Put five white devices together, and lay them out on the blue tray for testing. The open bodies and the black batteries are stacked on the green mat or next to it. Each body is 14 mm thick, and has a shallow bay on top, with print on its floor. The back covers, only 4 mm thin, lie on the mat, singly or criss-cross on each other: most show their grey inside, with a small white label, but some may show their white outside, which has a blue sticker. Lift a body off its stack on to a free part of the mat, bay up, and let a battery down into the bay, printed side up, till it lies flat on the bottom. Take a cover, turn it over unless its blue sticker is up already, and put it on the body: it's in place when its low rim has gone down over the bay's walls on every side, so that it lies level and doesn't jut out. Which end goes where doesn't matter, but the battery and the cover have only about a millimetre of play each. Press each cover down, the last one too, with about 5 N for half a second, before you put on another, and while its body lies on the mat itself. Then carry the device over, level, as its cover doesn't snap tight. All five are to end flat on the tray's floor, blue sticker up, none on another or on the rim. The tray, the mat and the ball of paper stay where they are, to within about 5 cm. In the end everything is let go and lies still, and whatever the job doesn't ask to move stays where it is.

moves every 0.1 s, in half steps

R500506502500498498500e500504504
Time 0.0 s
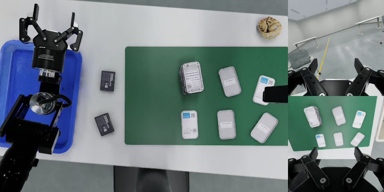C589 R569598250498600501401498510088e571486217 L442626314513503599406469513088e432587203

R500520506500492496500e503514512
R499542512502482492500e505530526
R495568522503472488500e508550542
R487596533507462486500e511574556
R472622543511456485500e515598565
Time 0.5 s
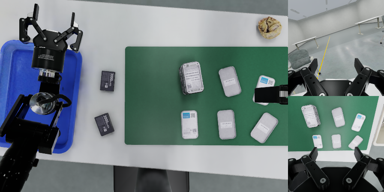C589 R569605252502600502400502500088e572491221 L442626314513503599406469513088e432587203

R452644552516450489500e517622571
R431660559522450493500e521644571
R407668562528454501500e525662565
R387670565536462508500e528678553
R375664564541472514500e530686539
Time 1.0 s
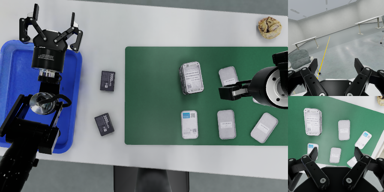C589 R562625258505599511402507479088e574508230 L442626314513503599406469513088e432587203

R369652562545484520500e531690523
R374636556545496522500e530688507
R388618551543508524500e528680493
R408600544541518522500e525666481
R432580537535524520500e523646473
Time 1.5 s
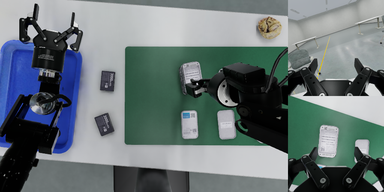C589 R544646267493594532403502474088e579534232 L442626314513503599406469513088e432587203

R451564530529526517500e519622471
R469546523523522513500e513592473
R483530515516516507500e509564480
R490520510510512506500
R494512506506508502500
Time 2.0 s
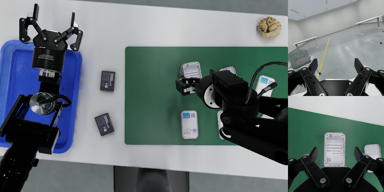C589 R539652269491590542401499483088e581547229 L442626314513503599406469513088e432587203

R496506504504506502500
R498504504
hold
hold
hold
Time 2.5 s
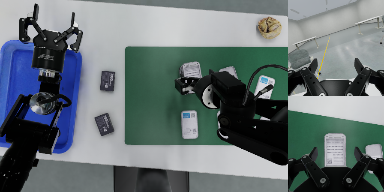C589 R538653270492589544401498486088e581549228 L442626314513503599406469513088e432587203

hold
hold
hold
R500510498498498500486
R498522498498498500486
R498532498498498500491
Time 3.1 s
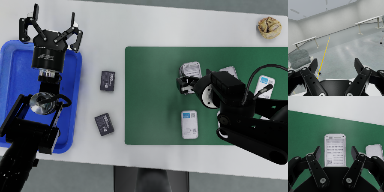C589 R538654270492589544401498486076e581549228 L442626314513503599406469513088e432587203

R498532496
R500536494e476514501
R500536494e476514501
R500530496
R500522498
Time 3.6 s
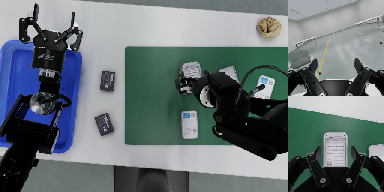C589 R538658270492590544401498485074e578552228 L442626314513503599406469513088e432587203

R500514498
R500510498
R500506498
R500504498
hold
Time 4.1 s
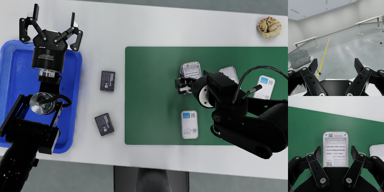C589 R538660270492590543401498485074e577552228 L442626314513503599406469513088e432587203

hold
R500500498500500500476
R500498500500500500476
R500498500500500500483
R500498500500500500491
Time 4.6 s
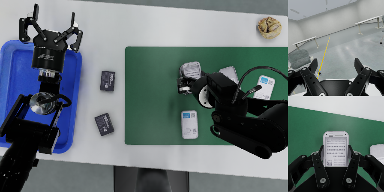C589 R538660270492590543401498485059e577553228 L442626314513503599406469513088e432587203

R500498500500500500491
R500498500500500500491
R502496502
R502494502
R502482502
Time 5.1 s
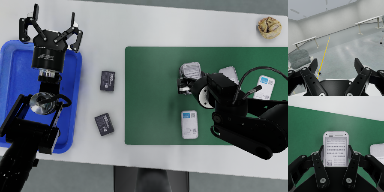C589 R538660269491590543401498485059e577552228 L442626314513503599406469513088e432587203

R500470502
R500458504
R500452506
R500456504e501452516
R500452504e497448516
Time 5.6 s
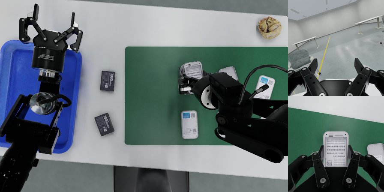C589 R538656269491590543401498485059e579549229 L442626314513503599406469513088e432587203

R500452504
R500448504
R500446504
R502452504
R502464504e490456510
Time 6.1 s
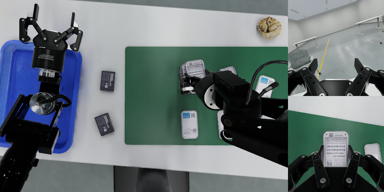C589 R538649269491590543401498485059e579542231 L442626314513503599406469513088e432587203

R502476504e488464511
R502484504
R498490504
R498492502
R498494504
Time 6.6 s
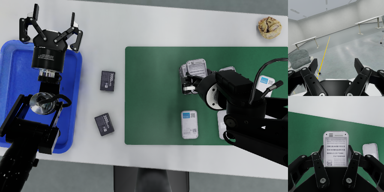C589 R539646269492590543401498485059e578538232 L442626314513503599406469513088e432587203

R498496502
hold
hold
hold
hold
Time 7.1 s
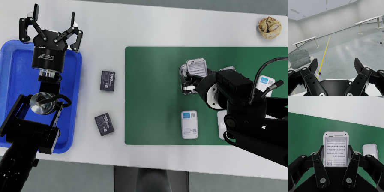C589 R538646270492590543401498485059e577537232 L442626314513503599406469513088e432587203

hold
R496502500500498500490e500504500
R486506499502492502490e500510498
R472512495502482502490e498516498
R453518488502470504490e494524498
R433526479502458506490e492534496
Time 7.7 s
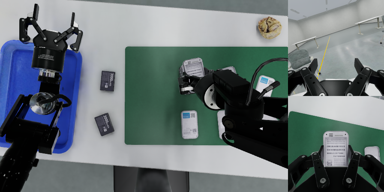C589 R535646270488589544402497479059e577539232 L442626314513503599406469513088e432587203

R417532470502446508490e490542494
R402536458502436508490e488550493
R391542445502428508490e486556491
R387546429502420508490e483562487
R386550415502416506490e481566485
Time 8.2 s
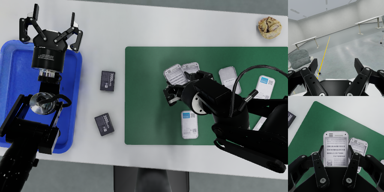C589 R522651264472587539414494450059e575545231 L442626314513503599406469513088e432587203

R391554403502412504490e481570481
R399556394502412502490e479570479
R409558388502412500490e479570475
R423560385500416496490e479570473
R437560385500420494490e479568471
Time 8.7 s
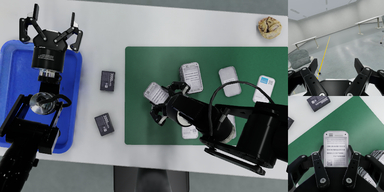C589 R509657252458586527438494421059e573553229 L442626314513503599406469513088e432587203

R449560390502424492490e481564471
R463556398502432490490e481558471
R474552409502440490490e483552473
R482546421502448490490e485546475
R489538436502458490490e487538479
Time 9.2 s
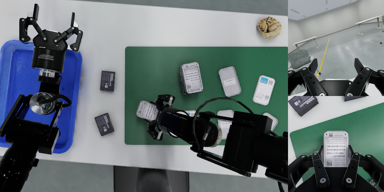C589 R503665238454588512470497405059e570562225 L442626314513503599406469513088e432587203

R494530450502468492490e491528482
R496522466500478494490e493520488
R499516476500486496490
R501510484500492498490
R501508488
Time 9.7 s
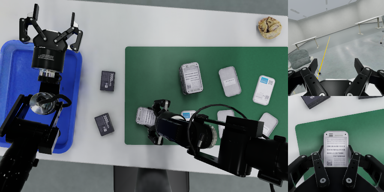C589 R502668234455589507480498402059e569564224 L442626314513503599406469513088e432587203

R502506492
R502504494
R502504496
hold
hold
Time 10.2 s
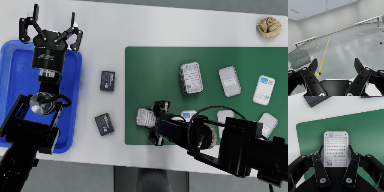C589 R503669233456589507482498402059e569565223 L442626314513503599406469513088e432587203

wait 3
R498504500
R498508500
R498512500
R498514498
R498516496
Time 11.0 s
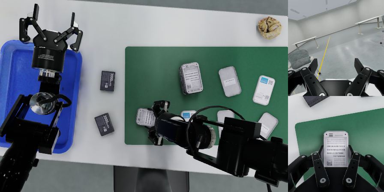C589 R502670233456589507481498402059e568566223 L442626314513503599406469513088e432587203

R498516496
R498514498e501520486
R498514498e503520484
R498512498
R500510500
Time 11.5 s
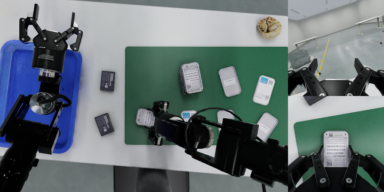C589 R502672232456589507481498402059e568568221 L442626314513503599406469513088e432587203

R500510498
R500510500
R500510500
R500508500
R498504500
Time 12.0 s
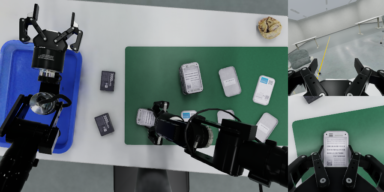C589 R502673232456589507481498402059e568569220 L442626314513503599406469513088e432587203

Re504510492
Re506508492
hold
hold
R504502502
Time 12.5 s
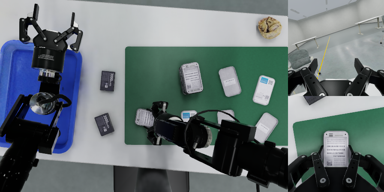C589 R501673232455589507481498402059e568571219 L442626314513503599406469513088e432587203

R504502502500502500516
R504500500498500500516
R502500500498500500512
hold
hold
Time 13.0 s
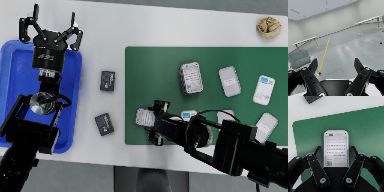C589 R502673232455589506481498402074e568571219 L442626314513503599406469513088e432587203

hold
hold
R498500502
R498502502
R498504502
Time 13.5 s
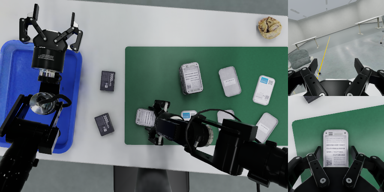C589 R502674232456589506481497402074e568571219 L442626314513503599406469513088e432587203

R496506500
R498506500
R498508498
R498506496
R498506496e503512488
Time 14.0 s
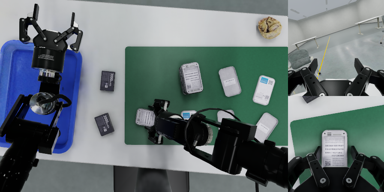C589 R502674233455589506481498402074e568571219 L442626314513503599406469513088e432587203

R498506494e503512488
R498504494
R500504496
R502502496
R504502496
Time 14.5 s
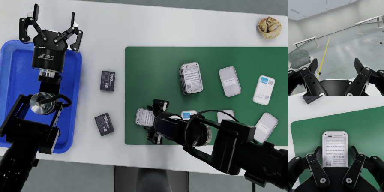C589 R501674233455589506481498402074e568572218 L442626314513503599406469513088e432587203

R504502496
R504502496
R504502496
R504502496
R504502498
R504502498
R504502498
R504502498
R504502498
R504502498
R504504498
R504504498
R504504496
R504502498
R504502498
R504502498
R504502498
R504502498
R504502498
R504502498
R504502498
R504502498
R504502498
R504502498
R504502498
R504502498
R504502498
R504502498
R504500498
R504496498
R504484498
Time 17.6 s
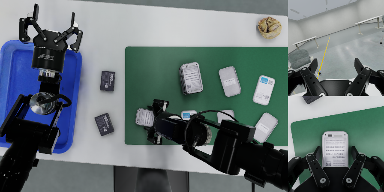C589 R501675233455589506481498402075e568572217 L442626314513503599406469513088e432587203

R504472498
R504462500
R500452506
R500452506
R500450506
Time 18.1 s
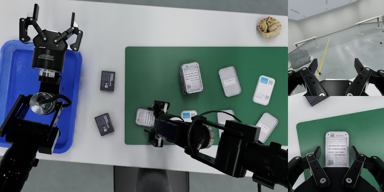C589 R502670231455589506482497402075e571570219 L442626314513503599406469513088e432587203

R500448506
R502446506e531480511
R502444506e530480509
R502448504
R500446506
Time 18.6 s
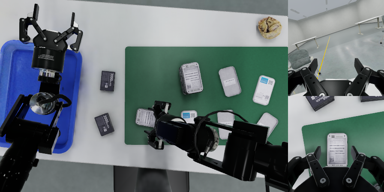C589 R502664231455589505481497402075e575568220 L442626314513503599406469513088e432587203

R500446506
R500444506
R500442504
R500446504
R500446504
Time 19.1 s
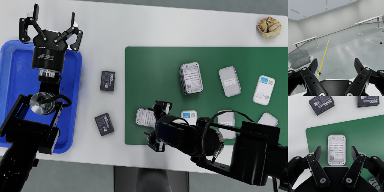C589 R502657232455589506481497402075e578565221 L442626314513503599406469513088e432587203

R502446504
R502444504
R502442504
R500446502
R500458502
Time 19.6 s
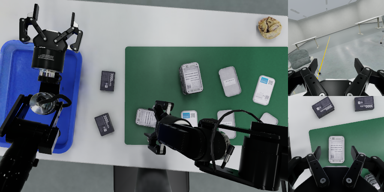C589 R502650232455589506481497402075e580563222 L442626314513503599406469513088e432587203

R500470502
R502480502
R502486502
R502492502
R500496502
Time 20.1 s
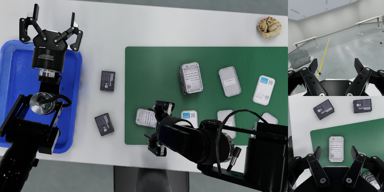C589 R502647232455589506481497402075e581561223 L442626314513503599406469513088e432587203

hold
hold
R500504500
R500506500
R500506498
R500506498
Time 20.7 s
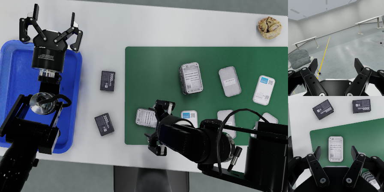C589 R502646233456589506481498402075e581560223 L442626314513503599406469513088e432587203

R500504498
hold
R500502496
R500500496
hold
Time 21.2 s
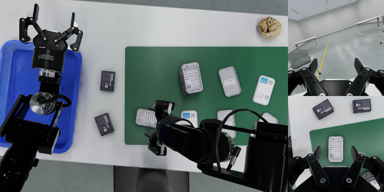C589 R502647232455589506481498402075e581561223 L442626314513503599406469513088e432587203

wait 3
R509500514498512502500e510504494
R538508552494542504500e533512478
R597522606486584507500e566522453
R685542660482632507500e601526423
R675540642484618507500e589522432
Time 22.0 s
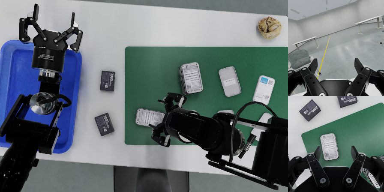C589 R510649241456589514457492410075e587563219 L442626314513503599406469513088e432587203

R771556656482652503500e608518407
R727544616486618501500e585510426
R686534586490592498500e563506441
R774542580490618492500e577500422
R729534560492596492500e561498437
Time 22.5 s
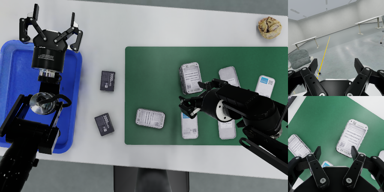C589 R538654257467590529416486448075e598565209 L442626314513503599406469513088e432587203

R837538549491630486500e580490412
R778528531493604486500e563488429
R723520518495580488500e548490444
R776514495493596484500e553482434
R722508492495576486500e542484448
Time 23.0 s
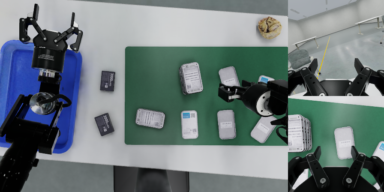C589 R569658262486592536401490488075e606564200 L442626314513503599406469513088e432587203

R765502474495588484500e547478438
R707498475497568486500e536482452
R689494471497562486500e532482457
R637494478500544490500e523486469
R597494484500532492500
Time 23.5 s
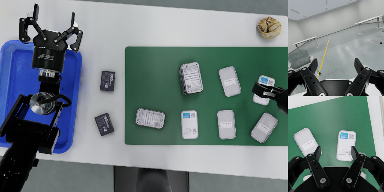C589 R600659259505593536403496524075e612562193 L442626314513503599406469513088e432587203

R564496489500520496500
R542496492500514496500
R528498495500508498500
R520498497500506498500
R514498499
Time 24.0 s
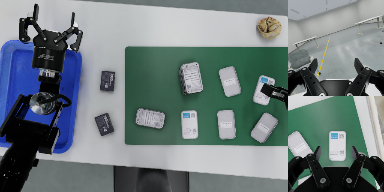C589 R606658258509593535405498530075e613561191 L442626314513503599406469513088e432587203

R508500500
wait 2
R494500502
R494500502
R494500502
R494500502
R494500502
R494500502
R494500502
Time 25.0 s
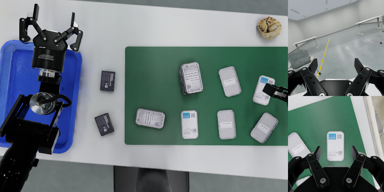C589 R607658258510593535405498531075e613561191 L442626314513503599406469513088e432587203

R496500500
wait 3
L505506482496512508500
L512514463495526516500
L518520447491538524500
L521526435489546531500
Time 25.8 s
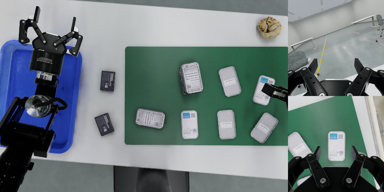C589 R606658258509593535405498531075e613561191 L443627312518505598408466518088e429587201

L523530427487552533477
L524532421486554535477
L524534417486556537484
L524536413486558537500
L524536411486558539500
